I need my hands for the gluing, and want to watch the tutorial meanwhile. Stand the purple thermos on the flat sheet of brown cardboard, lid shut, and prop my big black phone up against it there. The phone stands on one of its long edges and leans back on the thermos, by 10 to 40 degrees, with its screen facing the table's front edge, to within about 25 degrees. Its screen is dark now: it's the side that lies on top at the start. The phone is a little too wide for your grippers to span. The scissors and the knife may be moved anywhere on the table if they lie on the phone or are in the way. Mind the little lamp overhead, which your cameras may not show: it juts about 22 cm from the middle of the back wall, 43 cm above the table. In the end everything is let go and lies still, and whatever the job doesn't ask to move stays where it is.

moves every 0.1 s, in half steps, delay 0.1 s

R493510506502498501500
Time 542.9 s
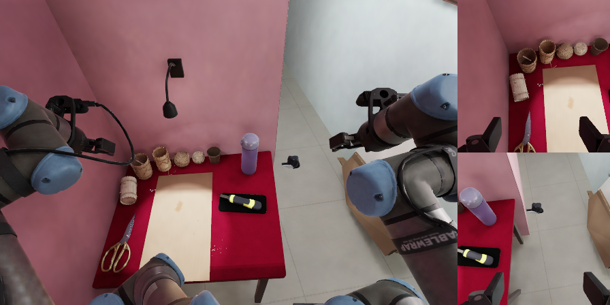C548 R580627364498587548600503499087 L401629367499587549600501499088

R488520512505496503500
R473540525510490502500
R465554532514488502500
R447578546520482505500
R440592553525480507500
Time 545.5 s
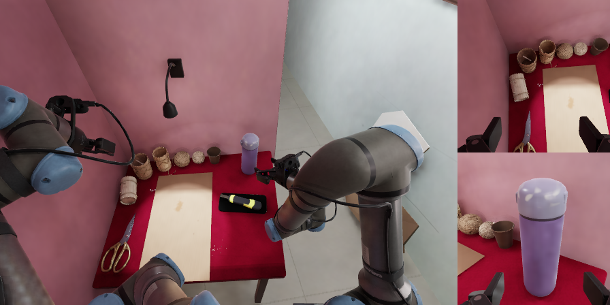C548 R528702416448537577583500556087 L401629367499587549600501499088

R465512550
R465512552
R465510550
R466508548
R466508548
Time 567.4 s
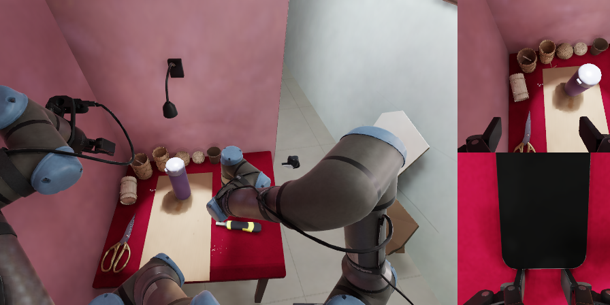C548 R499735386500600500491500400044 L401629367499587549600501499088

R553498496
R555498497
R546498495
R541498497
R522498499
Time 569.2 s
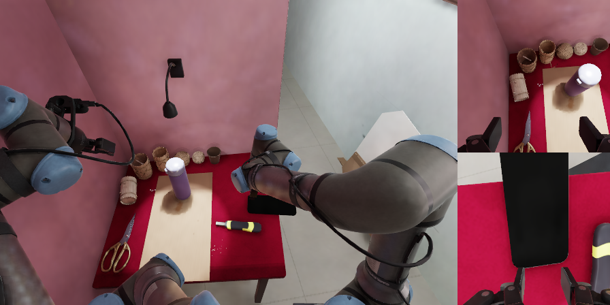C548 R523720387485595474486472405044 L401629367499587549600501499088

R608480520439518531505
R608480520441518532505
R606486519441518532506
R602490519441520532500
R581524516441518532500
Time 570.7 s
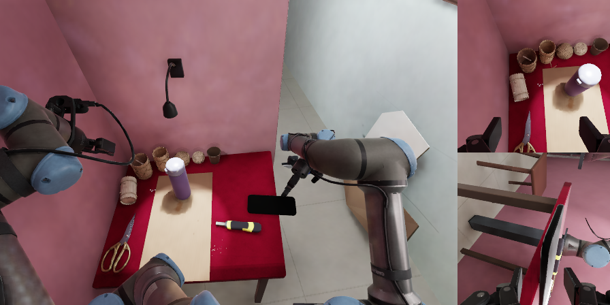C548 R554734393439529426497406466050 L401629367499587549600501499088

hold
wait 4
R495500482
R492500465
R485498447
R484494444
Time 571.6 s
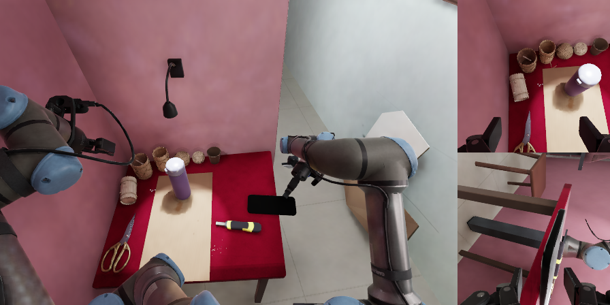C548 R553735388440528426497406466050 L401629367499587549600501499088

R487486456
R491478472
R498472495500500500463
R501468503500500500463
R503478508500500500460
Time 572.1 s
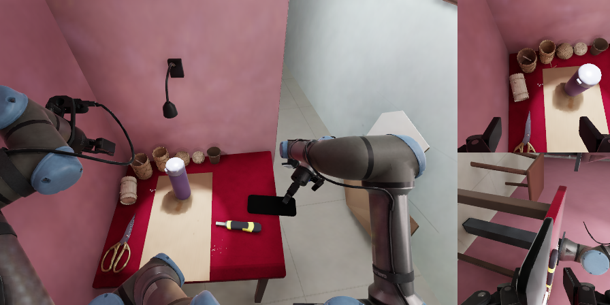C548 R552731382440528425497406467032 L401629367499587549600501499088

R502486505502500501468
R501496503502500501484
R499496502502500501490
R500496500500502500490
R500496500500502500490
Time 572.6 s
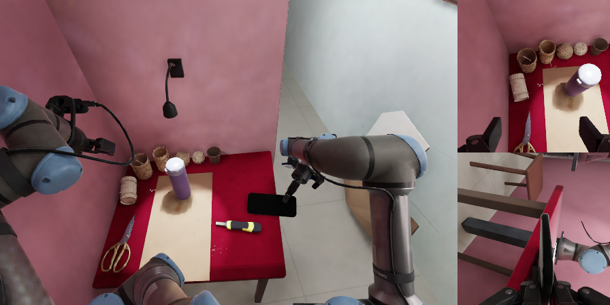C548 R552730383440528426498406466010 L401629367499587549600501499088

hold
hold
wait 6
R497478501503498499490
R497456501
R478424496521498499490
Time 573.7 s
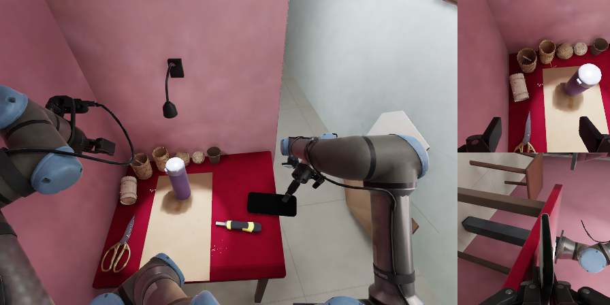C548 R551726383439529426497406465010 L401629367499587549600501499088

R459410494536498499490
R415408489554496499490
R390420486558494499490
R359450480556494498490
R351470479554496499490
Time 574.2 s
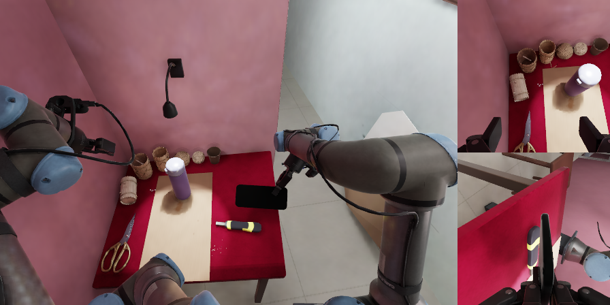C548 R533708380442555440498426433010 L401629367499587549600501499088

R342490479547496498490
R342492479546496497490
R339498484541496497490
R339502484538498498490
R340508489531498499490
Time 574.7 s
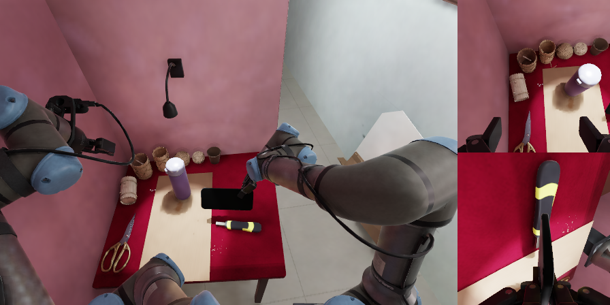C548 R497707376444574462499453412010 L401629367499587549600501499088

R341514491527498499490
R352524504522498499490
R365532510519498498490
R395538526510498498490
R415542535
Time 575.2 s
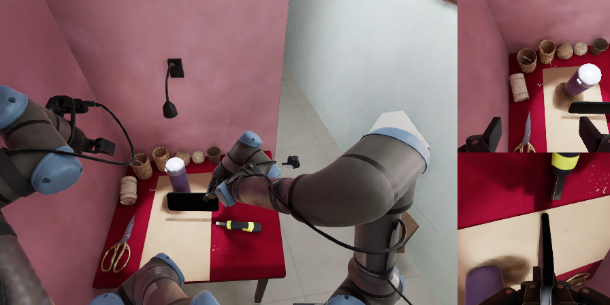C548 R465711377446580474500469405010 L401629367499587549600501499088

R445540536
R456532528
R478518514
R488510507
R497504501
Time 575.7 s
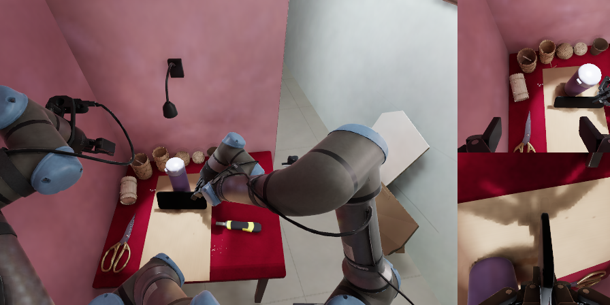C548 R457717382446580474500469405010 L401629367499587549600501499088

R497504501
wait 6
R501500503
R501502503
R502502505
R502504505
R501502507
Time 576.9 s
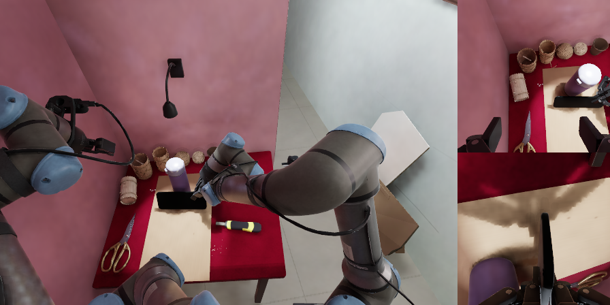C548 R456718383446580474500469405010 L401629367499587549600501499088

R502502505
R502502505
R502502505
R500502504
R500502504
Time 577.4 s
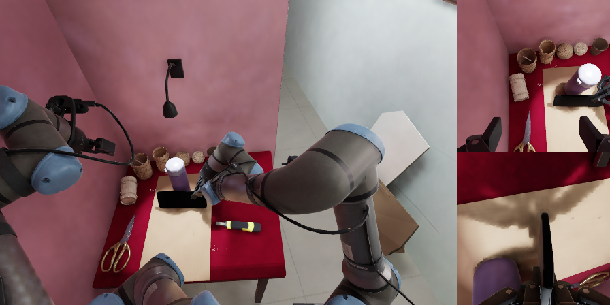C548 R456718384446580474500469405010 L401629367499587549600501499088

R501504503
R503504504
R502504505
R502504505
R501504503
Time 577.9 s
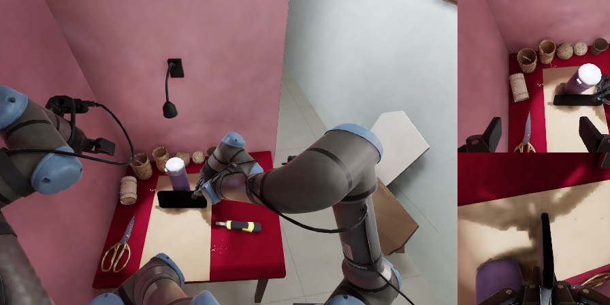C548 R456719385446580474500469405010 L401629367499587549600501499088

R502504501
R500504500
R500506500
R500504500
R501506498
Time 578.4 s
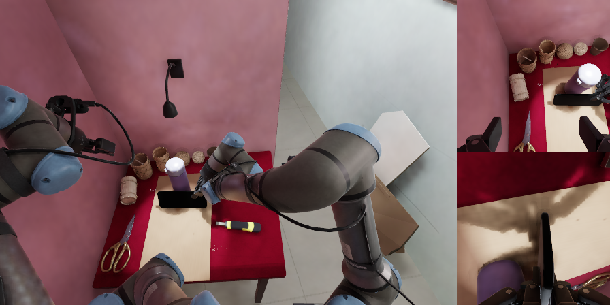C548 R456720385446580474500469405010 L401629367499587549600501499088

R500500500
hold
hold
hold
R500500500500500500518
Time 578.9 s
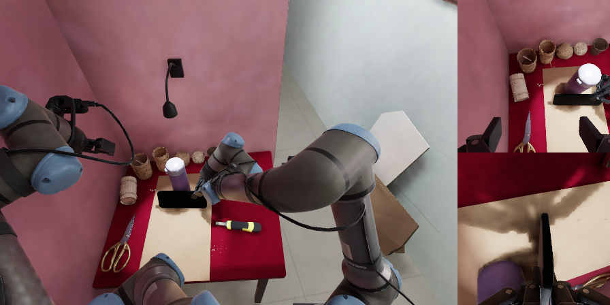C548 R456720385446580474500469405010 L401629367499587549600501499088

R500500500500500500518
R500498500500500500532
R500498500500500500522
R500498500500500500514
R500498500500500500505
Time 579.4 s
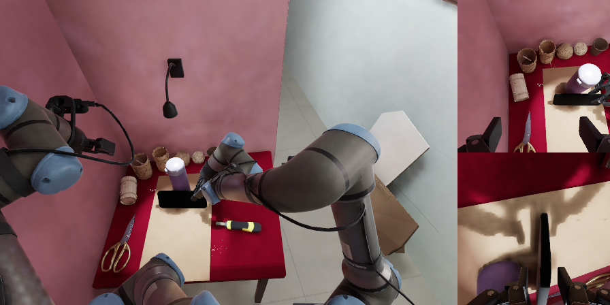C548 R456720385446580474500469405042 L401629367499587549600501499088

hold
hold
R499482506
R499464511
R503440512
R505430509
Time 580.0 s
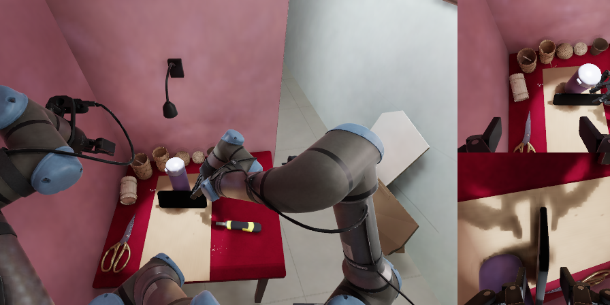C548 R456715387446580474500469405042 L401629367499587549600501499088

R515428472
R524434434
R530448412
R525456423
R517470446
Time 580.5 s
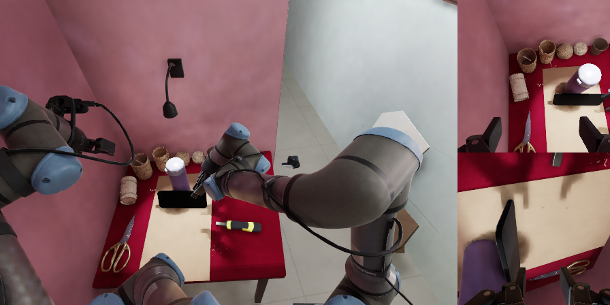C548 R461700375446580474500469405042 L401629367499587549600501499088

R512478461
R506492483
R504498491
R501504498
R501504498
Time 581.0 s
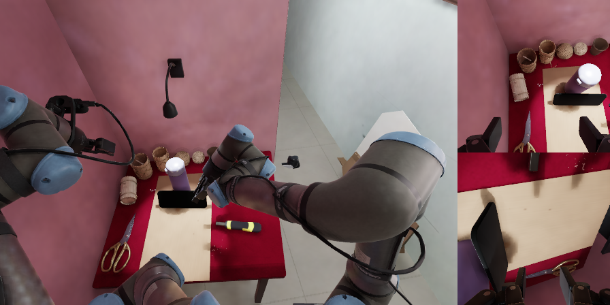C548 R462697370446580474500469405042 L401629367499587549600501499088

hold
hold
hold
hold
hold
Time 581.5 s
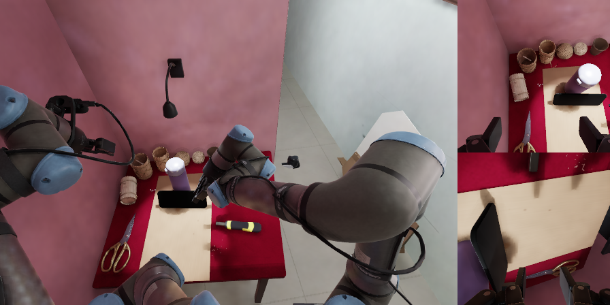C548 R462698370446580474500469405042 L401629367499587549600501499088

hold
hold
hold
hold
hold
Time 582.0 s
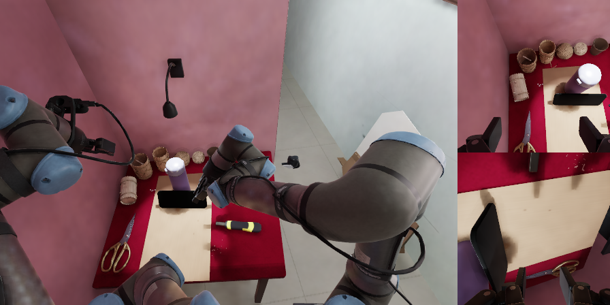C548 R462698370446580474500469405042 L401629367499587549600501499088

done
